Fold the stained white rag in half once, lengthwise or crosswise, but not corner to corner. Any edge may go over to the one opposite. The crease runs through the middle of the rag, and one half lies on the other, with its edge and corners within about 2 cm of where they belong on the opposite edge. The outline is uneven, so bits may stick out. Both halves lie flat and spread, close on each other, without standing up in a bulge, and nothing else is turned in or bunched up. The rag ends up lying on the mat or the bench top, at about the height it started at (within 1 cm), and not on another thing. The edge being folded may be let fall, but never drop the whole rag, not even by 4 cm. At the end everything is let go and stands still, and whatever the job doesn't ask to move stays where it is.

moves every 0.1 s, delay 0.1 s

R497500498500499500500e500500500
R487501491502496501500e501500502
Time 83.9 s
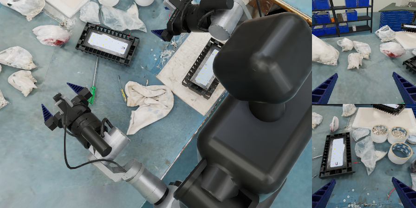C573 R505753408427557537545500589104e596750354 L420751338432524569571500570103e518750250

R474503479504492501500e502499503
R465507467505488501500e502499505
R459510455505485502500e502499506
R457514443505482502500e503499507
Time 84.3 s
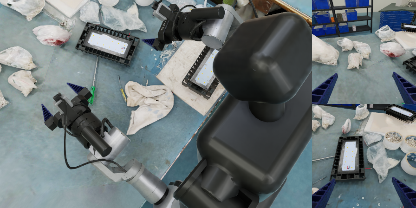C573 R493755398421553530533496594104e596749355 L420751338432524569571500570103e518750250

R460520431506480502500e504499507
R466525421506478502500e505499507
R476532412505477501500e506498507
R488536410504477501500e506498507
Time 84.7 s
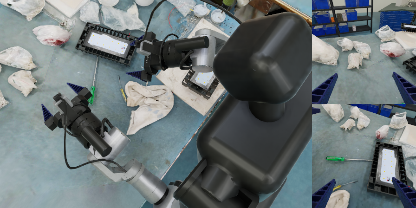C573 R477762368413548510505488599104e598749358 L420751338432524569571500570103e518750250

R500538409503477500500e507498507
R510538415503479500500e507498506
R517535424502480500500e506498506
R522531437500483499500e506498505
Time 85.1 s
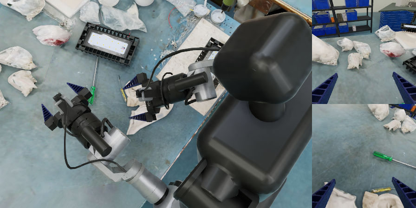C573 R478777332413546484474484595104e601748360 L420751338432524569571500570103e518750250

R520523455500488499500e504499504
R513515474500493499500e502499502
R505506490e500500501
R501502499
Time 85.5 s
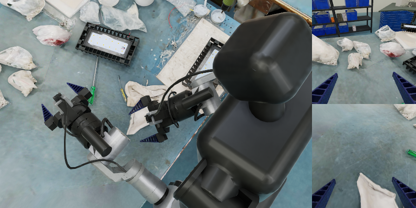C573 R484785316417547471460484590104e602748362 L420751338432524569571500570103e518750250

hold
hold
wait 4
R499502499501500500460
R497504498501500500460
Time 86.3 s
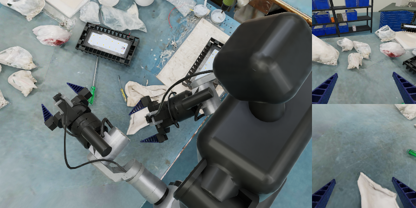C573 R484785316417547471459484590097e602748362 L420751338432524569571500570103e518750250

R496504496501500500460
R495503496501500500460
R497502497501500500472
R497503499501500500488
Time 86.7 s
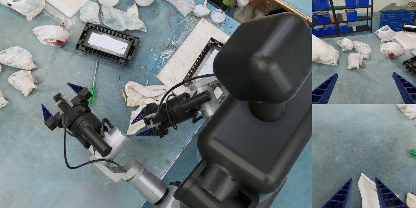C573 R483787315417548472459482590038e601748361 L420751338432524569571500570103e518750250

R497504498e495500502
R496505497
R496505497501499501500
R498503498
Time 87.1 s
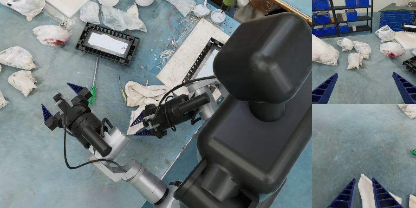C573 R482789314417548472459482589032e599748360 L420751338432524569571500570103e518750250

R498503498
R498504498
R498505498501500500500
R498505498
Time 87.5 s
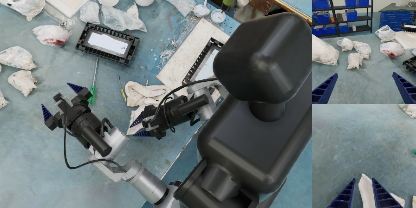C573 R481791314417548472459481589032e599748360 L420751338432524569571500570103e518750250

R499503498e495499504
R499504499e495499505
R499504500
R500505500
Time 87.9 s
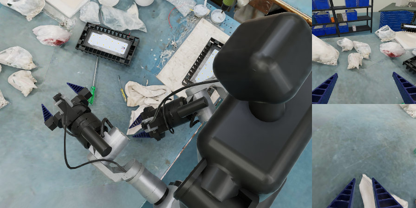C573 R480792313417548472459480589032e597748360 L420751338432524569571500570103e518750250

R500504499
R500505499
R500505499
R501505499
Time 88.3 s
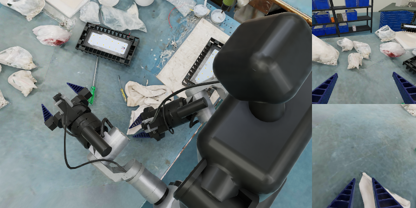C573 R480794313417548472459480589032e597748360 L420751338432524569571500570103e518750250

R501506499
R501505500e498499503
R500500500500500500500
R500500500500500500500
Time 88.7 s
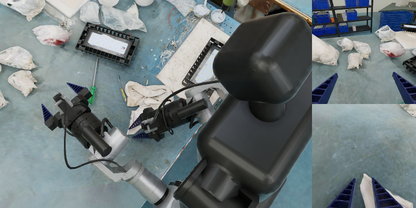C573 R480794313416546472459481589032e597748360 L420751338432524569571500570103e518750250

hold
hold
hold
R500501500500500500469
R500501500500500500469
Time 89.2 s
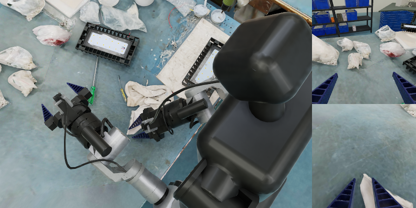C573 R480794313416546472459480589025e597748361 L420751338432524569571500570103e518750250

R500501500500500500484
R500501501500500500489
R500501501500500500489
R500500500500500500489
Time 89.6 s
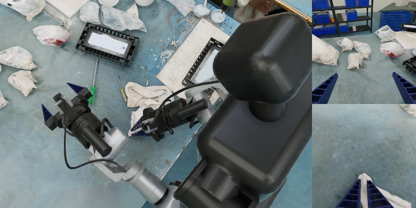C573 R479794313416546472459480589013e597748361 L420751338432524569571500570103e518750250

R500503500
R500503500
R501503501
R501503501
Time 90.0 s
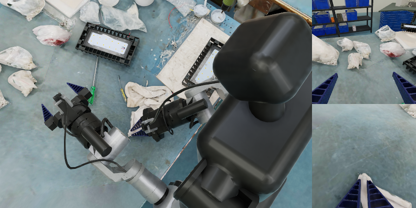C573 R479795313416546471459480589012e597748361 L420751338432524569571500570103e518750250

R501503501
R501503501
R500500500
hold
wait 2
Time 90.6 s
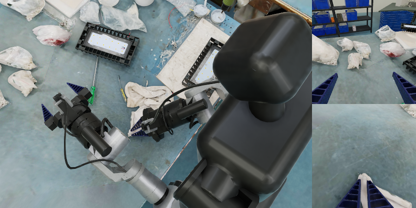C573 R479795313416546471459480589012e597748361 L420751338432524569571500570103e518750250

hold
hold
hold
hold
R500492501 L507502492499501495479
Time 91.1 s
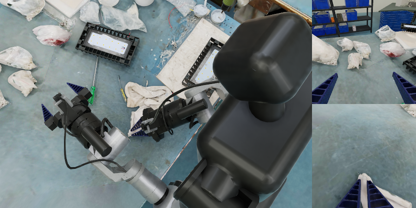C573 R479795313416546472459480589012e596748361 L420751338432524569571500570103e518750249

R500485502 L515505485499503490479
R498477505497499502490 L520504478499503488469e491493465
R497473507494499502490 L523506475498503486478e490490461
R497480507496500501490 L517504484498503491489
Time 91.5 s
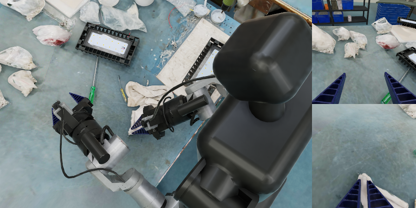C573 R480790314417546470459484590012e596747364 L427754331439535571573489568068e516748241

R498481507494500501490 L516503483499503491478
R499479510491500500490 L523506478498504487479
R497481510494500501490 L515504481498502491489
R496483510493500502490 L516504484499503491478
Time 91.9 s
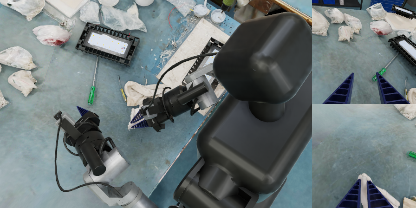C573 R480783318417544466459493591012e596744372 L435757324450546573573478564042e514745232

R498482512490500501490 L524507480499504486479
R497485512494500501490 L516505482498502490490
R497487510494499501490 L517505484498502491478
R498487511491499501490 L525508482499504487479
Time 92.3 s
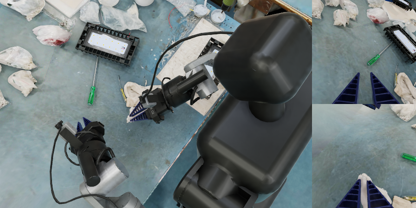C573 R479778322417540461459504591012e596740379 L443759317461555574572467562015e514743225

R497491510494500501490 L517506485499503490492
R498493509494500500490 L518508487498502490500
R498492511491500500490 L527512486499503487500
R498495511494500500490 L520510488499503490500
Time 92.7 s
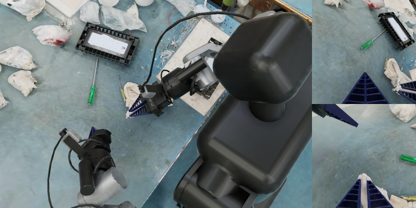C573 R479774326417535456459515590012e595736385 L453762311475561575568456558000e515740220

R499497510494500500490 L520511492499502491500
R499496511492500501490 L527515495499503488500
R498498512494500500490 L525515497500503489500
R499500512493500500490 L522516505501501493500
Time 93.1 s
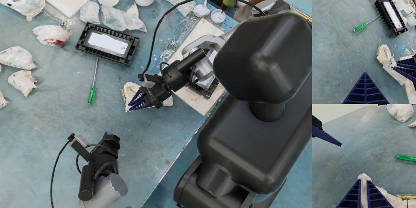C573 R478773331417531453459524588012e594729392 L463767309488564576564446555000e517739218

R498500514491499500490 L525519513501501494500
R499502513494499500490 L522515513501502495500
R499503512495500500490 L517512517502501498500
R500505511492500500490 L516516523502500499500
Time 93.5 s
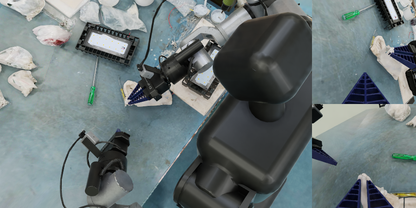C573 R478773336418526450459535584012e588721399 L471773314494563577561441553000e522742220

R499505512495500500490 L516514521502500499500
R500505510496499500490 L512512522503500500500
R500504508494499500490 L511514527
R499505507496500500490 L510513524502500500500
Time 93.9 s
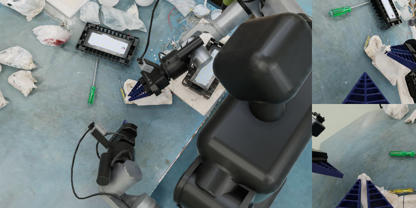C573 R477775340418521447460543581012e583716401 L477778323494561579561439551000e526745225

R499502501 L506509525
R500499498 L503511523502500500500e494502507
R500498498 L504508523e491501504
R500498498 L504509516501500500500
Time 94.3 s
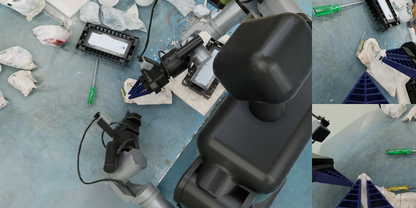C573 R477777342418521447460545580012e582715401 L479782334493558581561438549000e527747231

R500498498 L502506514
R500498498 L501506511
R500498498 L500504510e490499500
R500498498499499500492 L500504508501500499500e489498496
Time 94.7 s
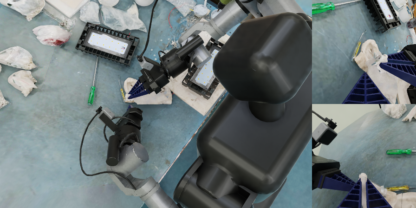C573 R477776342418521447460545580009e582715401 L480784338493557582561438549000e526748233

R500499499500499500492 L500505506
R499499500501500501492 L501504506
L500503506
L500503506
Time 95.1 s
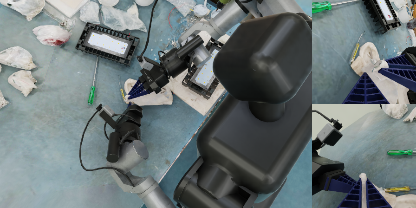C573 R477776341418520447459545580009e581715401 L480785342494556582561437548000e523748233

L500502504e494498498
L500501502e494498496
hold
hold
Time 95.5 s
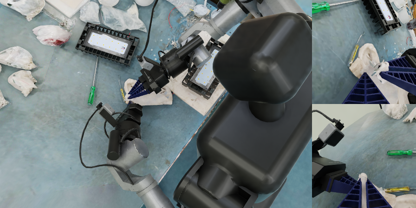C573 R477776341418520447459545580009e581715401 L480786343494556582561437548000e521747233

hold
hold
hold
hold
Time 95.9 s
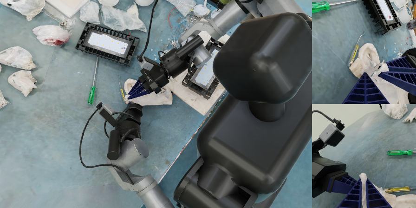C573 R477776341418520447459545580009e582715401 L480786343494556582561437548000e521747233

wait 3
R500500500500500500516
R500500500500500500516 L500500501
R509494506500500500512 L500497501
R518489512 L500493501499500500500
R516486524500504500500 L500489503496500500500
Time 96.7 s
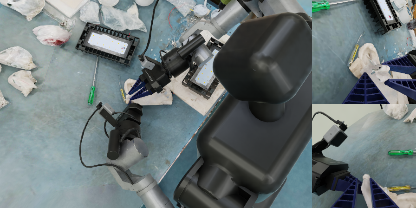C573 R480774342418520447459545579023e584714402 L480786343494557582560436549000e520747234

R512484529499508500500 L499485507495500501500e484499507
R507489523500507500500 L499487507497501502500e486498505
R502490523500509500500 L500490510496502501500
R497488530500513500500 L499491514493500500500
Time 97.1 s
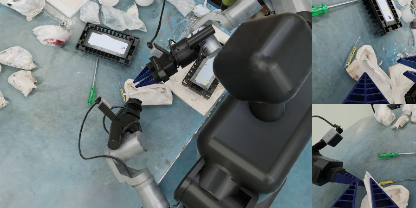C573 R483769353413520455467545583023e594711405 L479783345494563578560440553000e515747237

R498491525499511500500 L499491514495500501500
R496494524499511500500 L500495517494501501500
R492496531500515500500 L499500520490501500500
R495496521499510500500 L499501525490501500500e473492535
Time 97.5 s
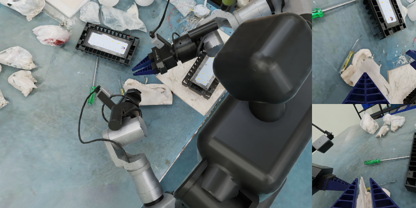C573 R481766364407520471482544588023e604717402 L479781351494571570559446560000e509747246

R500497509498504500500 L498504525491500500500e474490533
R500499503 L498496511494501500500
L498486499497501500500
L494479486500500500500
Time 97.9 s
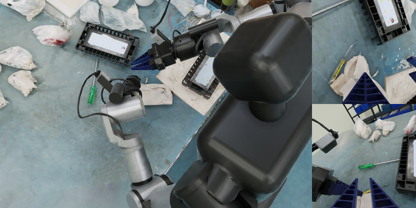C573 R480765367405520476487546588023e609723397 L479781358496578562560452564000e500744257

L493473480504500501500
L493477477504499501500
L494480475504500501500
L492480473505500501500e499496470
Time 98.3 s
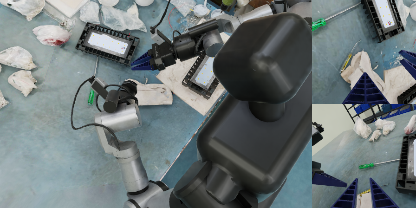C573 R481765367405520476487546588023e609723397 L476773350496577564559451564000e498743252

L491484473504499501500
L494488482503500501500
L495491486503500501500
L494493486504500501500
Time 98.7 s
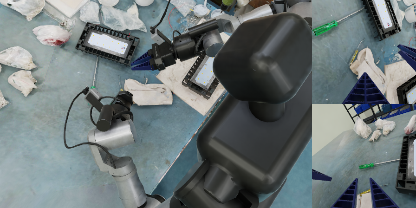C573 R481765367405520476487546588023e608723397 L473766340495573568559447561000e498742241

L495495486503500501500
L496495488502500501500
L497495491502500501500
L498496493
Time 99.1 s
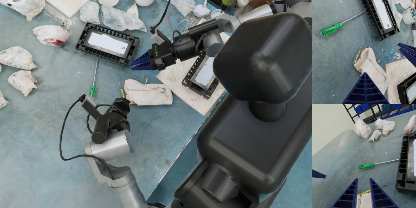C573 R481765367405520476487546588023e608723397 L471765336495571570560446559000e500741236

L499496494502500500500
L498496494
L497497493502500501500
L498497494
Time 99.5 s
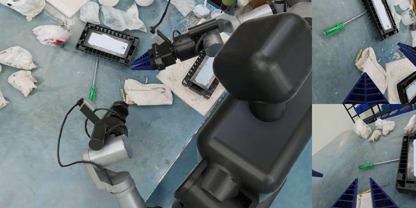C573 R481765367405520476487546588023e608723397 L470764333495569572560444558000e501741233

L500498496
L500497499
L501498500
L501498500
L501498500
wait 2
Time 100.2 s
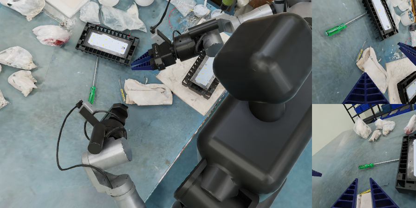C573 R481765367405520476487546588023e608723397 L470764332495569573560444557000e502740231

hold
hold
hold
hold
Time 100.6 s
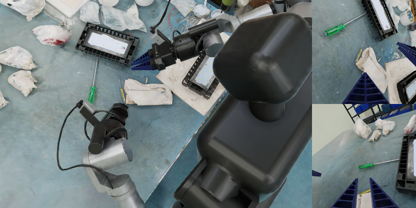C573 R481765367405520476487546588023e608723397 L470763332495568573560444557000e502740231

hold
hold
hold
hold
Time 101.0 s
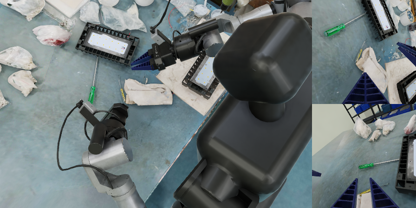C573 R481765367405520476487546588023e608723397 L470763332494568573560444557000e502740231

hold
hold
hold
hold
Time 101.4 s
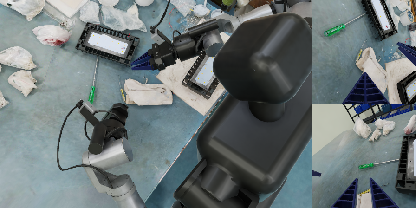C573 R481765367405520476487546588023e608723397 L470763332494568573560444557000e502740231

hold
hold
hold
hold
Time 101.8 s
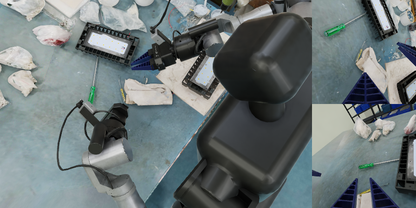C573 R481765367405520476487546588023e608723397 L470763332494568573560444557000e502740231

done
